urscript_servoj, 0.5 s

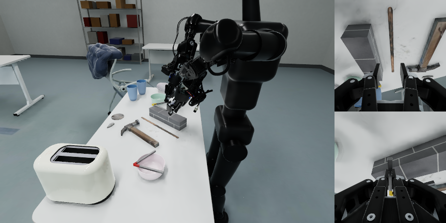R joints 96 -16 -35 94 -41 10 -28, 383 -97 102, 35 18 -92, -46 89 -1, 8. L joints -85 41 19 -116 -115 21 -30, 329 122 143, 35 -32 -88, 66 75 -1, 37. Camera 283 904 572, 8 -87 -48, -100 -10 0
servoj([1.6759, -0.2755, -0.6053, 1.6327, -0.7096, 0.1737, -0.4863]) # right
rq_move(232) # right
servoj([-1.4882, 0.7227, 0.3355, -2.0172, -2.0034, 0.3597, -0.5274]) # left
rq_move(147) # left

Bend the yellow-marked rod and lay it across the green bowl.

servoj([1.6509, -0.5753, -0.7357, 1.5643, -0.8268, 0.2290, -0.2756]) # right
rq_move(255) # right
servoj([-1.4926, 0.9529, 0.3976, -2.1064, -1.8655, 0.3844, -0.4167]) # left
rq_move(131) # left
